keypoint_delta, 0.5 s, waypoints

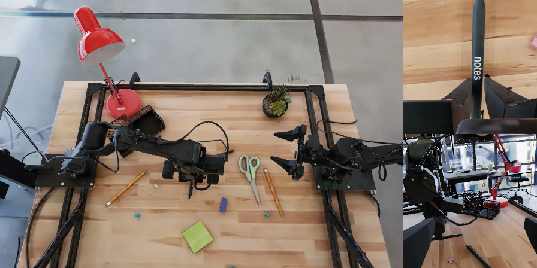R 231 826 332, -97 -3 24, 23 9 97, 80. L -35 984 273, 1 100 1, 99 -1 -11, 9. Camera 1029, 0 91 41, 100 0 0

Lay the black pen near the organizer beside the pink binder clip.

R500500500500499501500499501 L507529494495500505506500498
